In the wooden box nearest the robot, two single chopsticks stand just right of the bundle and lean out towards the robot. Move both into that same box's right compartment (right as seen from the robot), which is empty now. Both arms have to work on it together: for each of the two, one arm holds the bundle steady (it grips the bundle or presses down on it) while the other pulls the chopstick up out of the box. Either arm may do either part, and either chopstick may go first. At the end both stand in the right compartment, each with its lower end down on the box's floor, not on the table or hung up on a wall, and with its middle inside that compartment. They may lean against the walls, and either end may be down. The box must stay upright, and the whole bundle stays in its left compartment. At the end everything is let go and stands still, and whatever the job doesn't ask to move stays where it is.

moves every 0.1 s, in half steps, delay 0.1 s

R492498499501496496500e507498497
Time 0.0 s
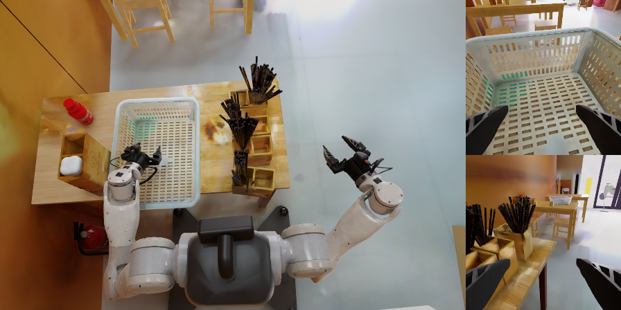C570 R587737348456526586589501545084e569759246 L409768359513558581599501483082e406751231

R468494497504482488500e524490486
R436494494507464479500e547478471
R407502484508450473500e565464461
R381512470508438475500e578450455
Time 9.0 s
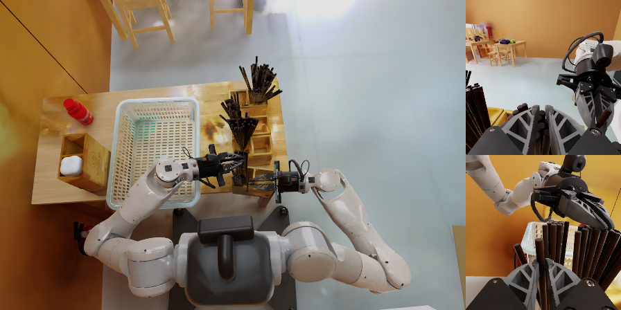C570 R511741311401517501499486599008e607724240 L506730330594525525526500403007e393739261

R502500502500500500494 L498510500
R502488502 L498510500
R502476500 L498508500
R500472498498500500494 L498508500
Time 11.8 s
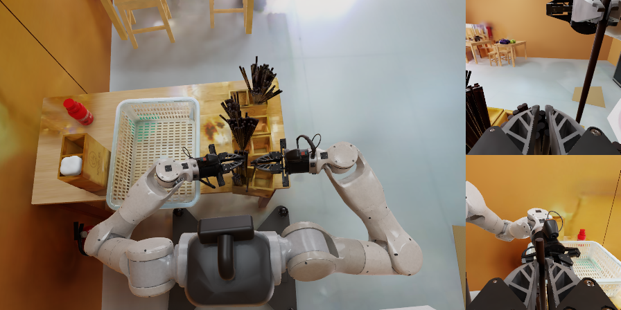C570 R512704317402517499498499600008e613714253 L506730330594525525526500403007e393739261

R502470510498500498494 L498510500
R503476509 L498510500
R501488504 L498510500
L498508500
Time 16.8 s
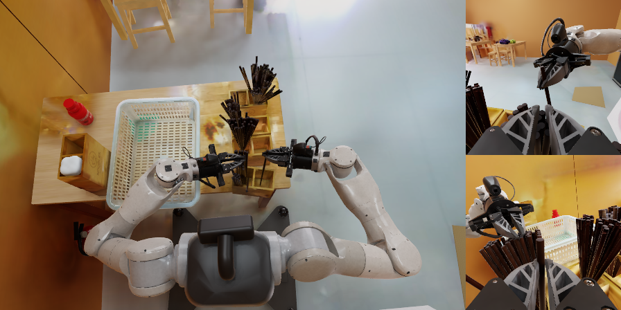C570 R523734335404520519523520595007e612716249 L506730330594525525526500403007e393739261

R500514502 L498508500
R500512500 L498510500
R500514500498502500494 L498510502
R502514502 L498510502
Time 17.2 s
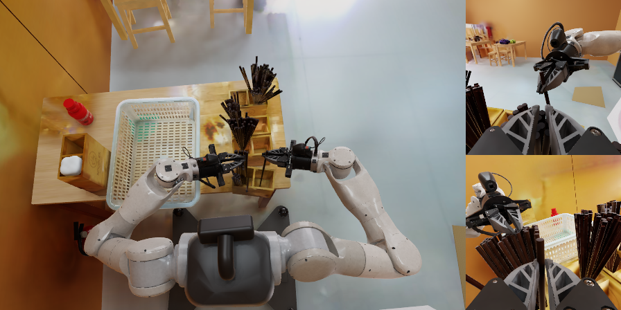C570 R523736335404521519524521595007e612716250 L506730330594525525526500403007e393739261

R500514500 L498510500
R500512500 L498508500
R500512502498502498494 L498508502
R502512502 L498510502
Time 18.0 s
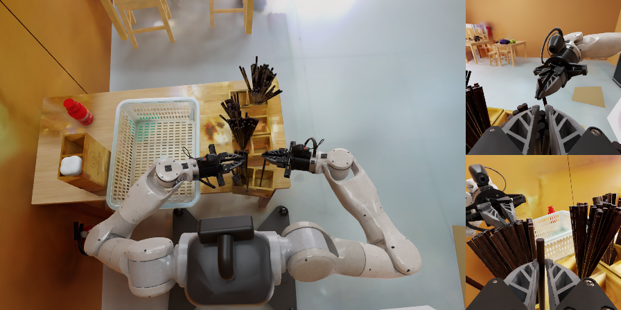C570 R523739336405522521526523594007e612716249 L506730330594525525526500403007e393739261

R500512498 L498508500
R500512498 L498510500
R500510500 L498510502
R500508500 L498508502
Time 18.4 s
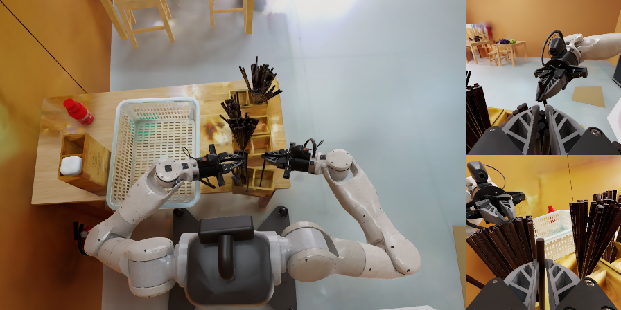C570 R523741336405522521526523594007e612716249 L506730330594525525526500403007e393739261

R500504500 L500508500
L498510500
L498510500
L498508500
L498508500
L498510500
L498510500
L498508500
L498510500
L498510500
L498510500
L498510500
R500502500500500500526 L498508500
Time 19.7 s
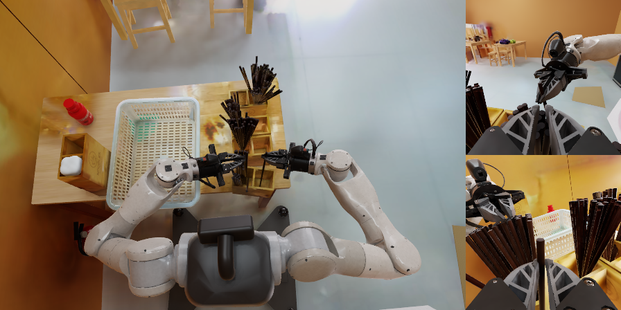C570 R523742336405522521526523594010e612716249 L506730330594525525526500403007e393739261

R500502500500500500526 L498508500
R500500500500500500519 L498510500
L498510500
L498510500
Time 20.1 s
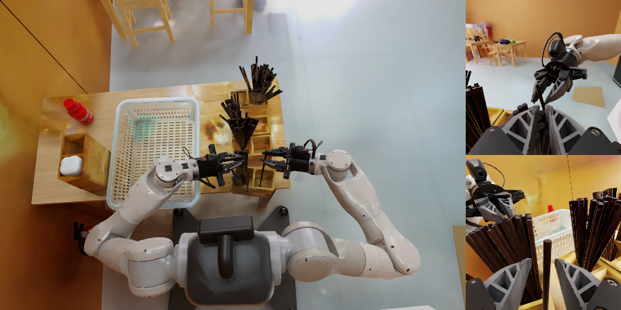C570 R523742336405522521526523594032e612716249 L506730330594525525526500403007e393739261

L498510500
L498508500
R512496498 L498508500
R523494495 L498510500
R529496494 L498510500
R529496492 L498508500
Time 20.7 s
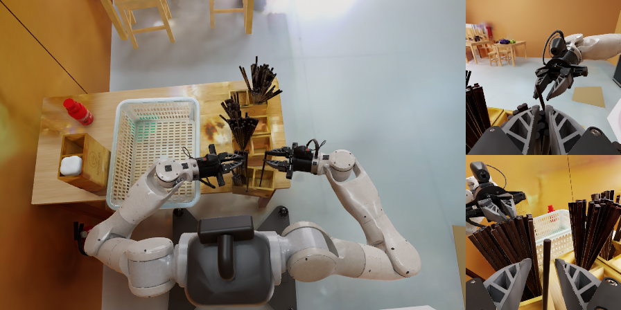C570 R527740335405522521526522594032e612717247 L506730330594525525526500403007e393739261

R517498484506496501500 L498508500
R502500474512494500500 L498510500
R497500469514492500500 L498510500
R495498469514492500500 L498510500
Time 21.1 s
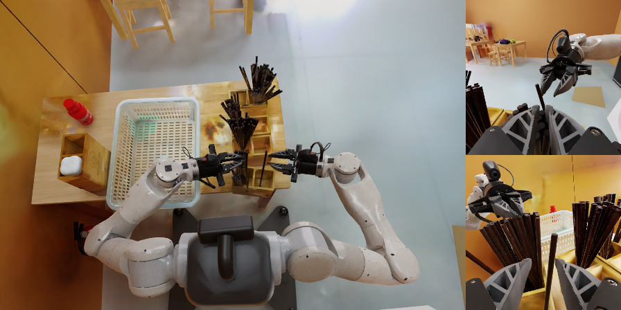C570 R528740331404521519522515596032e610719243 L506730330594525525526500403007e393739261

R494502471514492500500 L498510500
R490502470516492500500 L498508500
R488504470516492500500 L498508500
R488502470514492500500 L498510500
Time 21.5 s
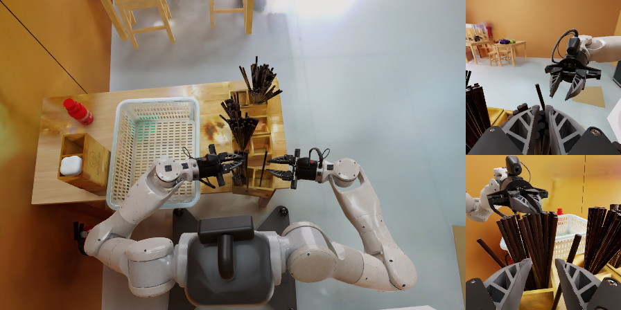C570 R527740325403519516517503599032e609721239 L506730330594525525526500403007e393739261

R488504472514492500500 L498510500
R486504472516492500500 L498510500
R484506471514492500500 L498508500
R484506471514490500500 L498510500
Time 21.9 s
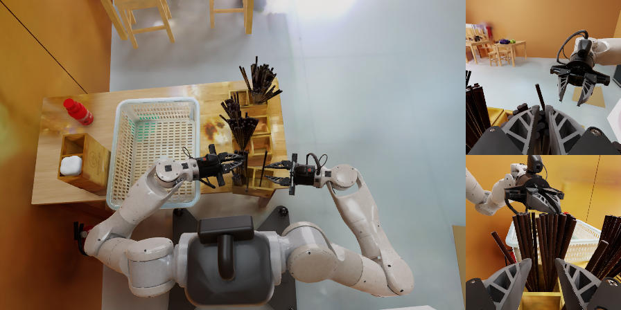C570 R524741320403518513511491599032e607722236 L506730330594525525526500403007e393739261

R484506471514490500500 L498510500
R482506473514492500500 L498510500
R480506473514492500500 L498510500
R480506473514492500500 L498508500
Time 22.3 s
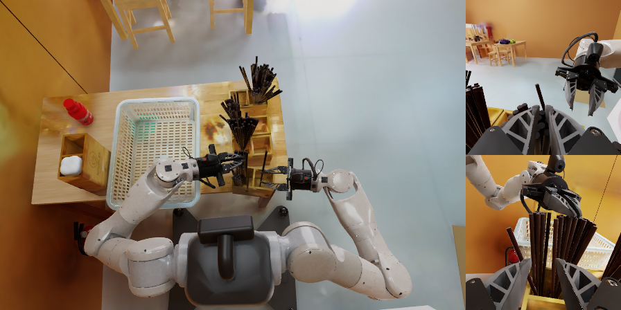C570 R521742315402518509505480598032e606723234 L506730330594525525526500403007e393739261

R480506475514492500500 L498508500
R479506477514492500500 L498510500
R479506481514492500500 L498510500
R480504483512492500500 L498510500
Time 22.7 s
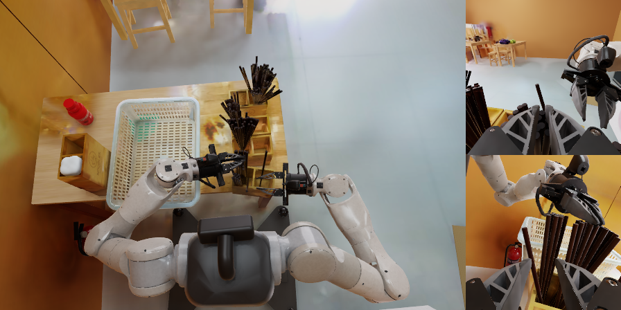C570 R517744311402518505499469595032e605725233 L506730330594525525526500403007e393739261

R484502487510494502500 L498508500
R485502492506498501500 L498508500
R483502493504498501500 L498510500
R483502491 L498510500
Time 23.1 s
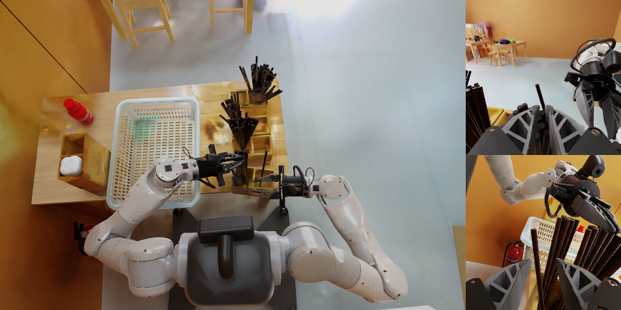C570 R514745309402518503496464593032e605725233 L506730330594525525526500403007e393739261

R485502494504498501500 L498510500
R487500494 L498510500
R487500494502498500500 L498508500
R488502496 L498508500
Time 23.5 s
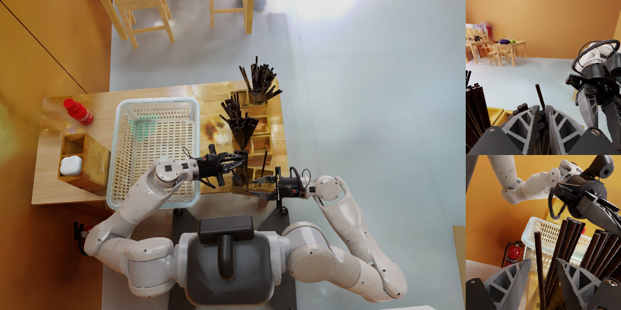C570 R511745308402518502495462592032e604726234 L506730330594525525526500403007e393739261

R488502496502498500500 L498510500
R490500497 L498510500
R492500497 L498508500
R496500497 L498510500
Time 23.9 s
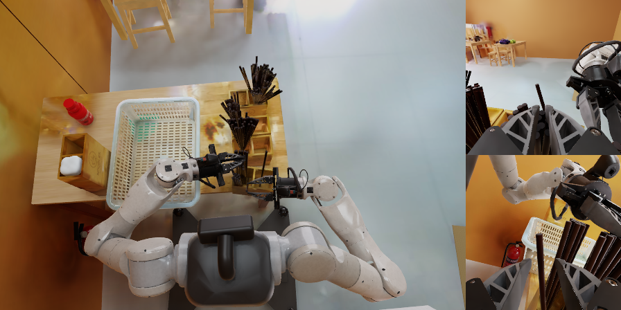C570 R510745308402518502495461592032e604726234 L506730330594525525526500403007e393739261

R494500497 L498510500
R490500498 L498508500
R490502498 L498508500
R490502498 L498510500
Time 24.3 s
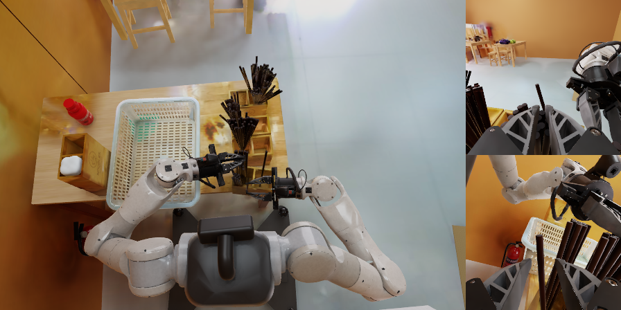C570 R509745308402518502495461592032e604727235 L506730330594525525526500403007e393739261

R490502498 L498510500
R490500498 L498510500
R490500498 L498510500
R490502498 L498508500
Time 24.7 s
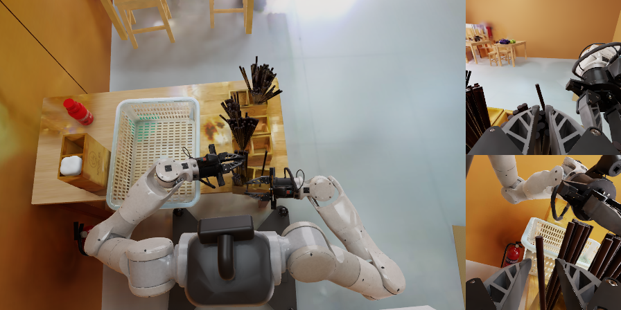C570 R507746308402518502495461592032e604727235 L506730330594525525526500403007e393739261

R494502497 L498508500
L498510500
L498510500
L498508500
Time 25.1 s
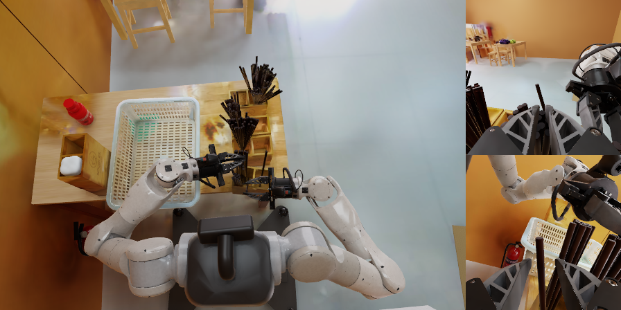C570 R506746307402518502495461592032e604727236 L506730330594525525526500403007e393739261

L498508500
L498510500
L498510500
L498510500
L498508500
L498508500
L498510500
L498510500
L498510500
R500500500502500500468 L498508500
R500500500502500500468 L498508500
R500498500500500502482 L498510500
R500498500500500500494 L498510500
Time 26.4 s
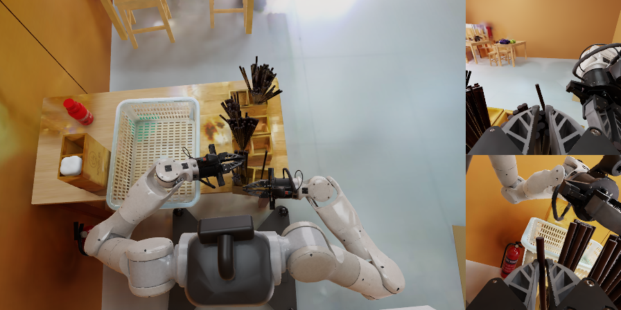C570 R506746307402518502495461592007e604728235 L506730330594525525526500403007e393739261

R500500500500500500494 L498510500
R500500500500500500494 L498510500
R500488500498500502494 L500510500
R500476498496500501494 L500510500
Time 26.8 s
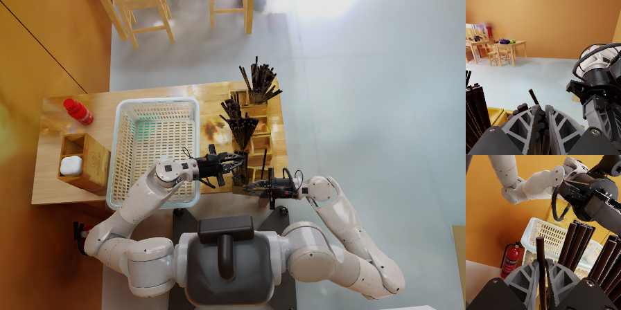C570 R506745307401517502495462592007e605727236 L506730330594525525526500403007e393739261

R500470498496500499494 L498508500
R500470498496498499494 L498508500
R500470498496498501494 L498510500
R502470500496500501494 L498510500
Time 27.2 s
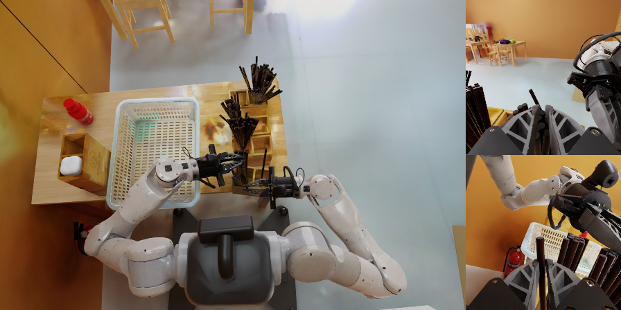C570 R506739307401516500495465594007e605726236 L506730330594525525526501403007e393739261

R502470500 L498510500
R500472498496500499494 L498508500
R502472500 L498508500
R502472502496500499494 L498510500
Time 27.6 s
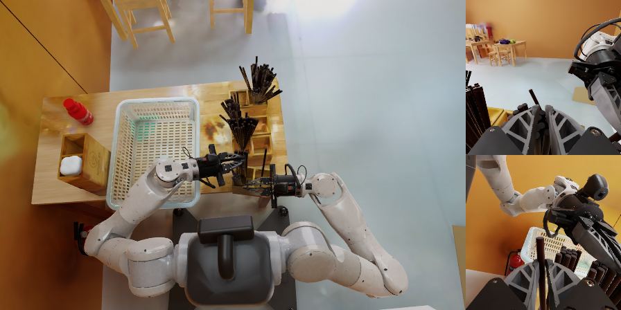C570 R506733306401516500495468595007e606725236 L506730330594525525526501403007e393739261

R501470504496500501494 L498510500
R501468504496500501494 L498510500
R503470505 L498508500
R504470503498500500494 L498508500
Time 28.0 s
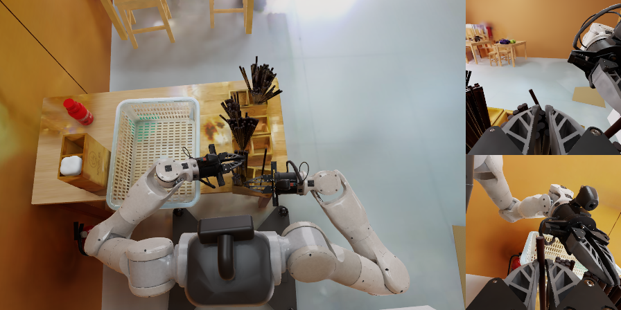C570 R507727307401515500495472596007e607724238 L506730330594525525526501403007e393739261

R502470502496500499494 L498510500
R501470504496500499494 L498510500
R501470504496500501494 L498510500
R503470507 L498508500
